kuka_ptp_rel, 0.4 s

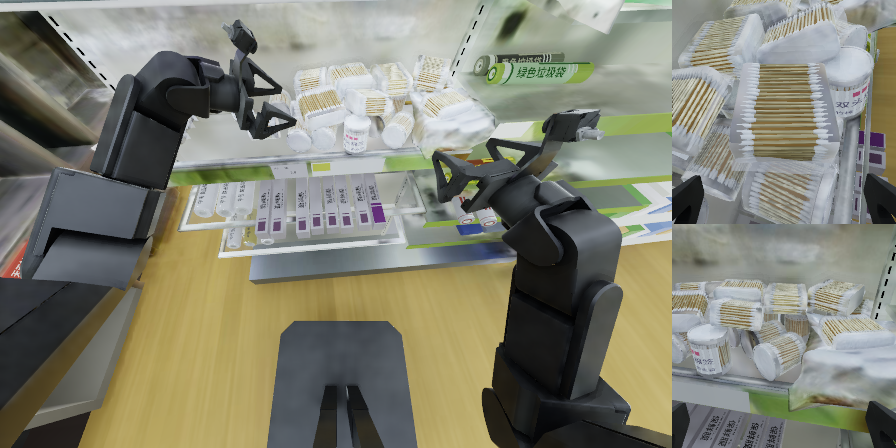R joints 3 12 -4 -138 -22 6 50, 478 -183 123, 95 29 -8, 29 -96 0, 99. L joints 43 -31 -21 86 55 -49 -54, 634 134 109, 44 -79 -44, -90 -39 -21, 90. Torso joints 13. Base. Camera 218 24 343, 50 0 -87, 0 -100 0

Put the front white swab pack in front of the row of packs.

L: PTP_REL {A1 0.43, A2 3.99, A3 -0.69, A4 -2.34, A5 -6.14, A6 -1.15, A7 3.18}
L: GRIP(90.4)
